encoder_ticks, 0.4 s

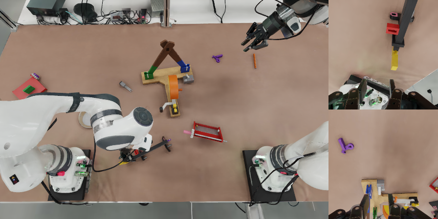R joints 49 3 -47 -120 36 113 66, 528 -380 279, -9 49 -87, -98 -18 0, 32. L joints -56 -9 -24 -150 -12 113 -14, 23 240 156, -22 44 -87, -83 -55 -7, 40. Camera -53 19 934, 35 1 -94, 0 -100 -1
2601,2084,1512,685,2452,3338,2798,32,1412,1944,1771,347,1917,3338,1883,40

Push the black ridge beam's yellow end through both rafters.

2601,2084,1512,685,2452,3338,2798,33,1395,2006,1751,374,1916,3364,1923,40
